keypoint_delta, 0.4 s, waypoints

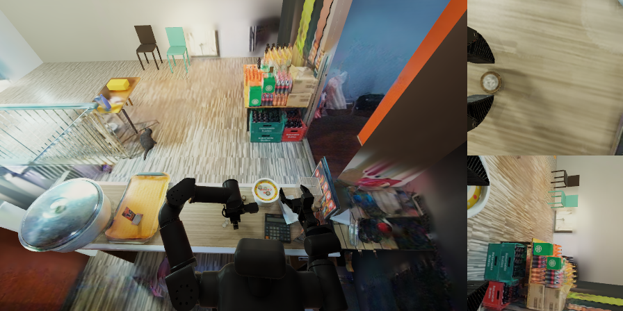R 288 930 517, -13 25 96, 99 -1 14, 105. L -24 1124 383, 0 100 0, 17 0 -99, 39. Camera 1149, -2 78 62, 100 3 0

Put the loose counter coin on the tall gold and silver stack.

L502514496500500495500500504
